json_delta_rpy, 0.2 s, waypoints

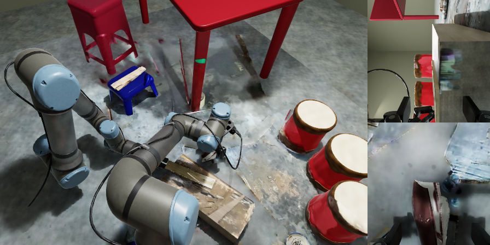R 647 6 55, 0 0 -100, 11 -99 0, 88. L 414 28 99, 58 -81 0, 0 0 -100, 68. Camera 260 -400 1034, 29 51 -81, 87 -49 0

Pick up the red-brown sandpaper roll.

{"right": {"position": {"x": -2.7, "y": 2.2, "z": -6.3}, "rotation": {"roll": 0.4, "pitch": -0.4, "yaw": 0.7}}, "left": {"position": {"x": 0.0, "y": 0.1, "z": 0.0}, "grip": 0.77}}
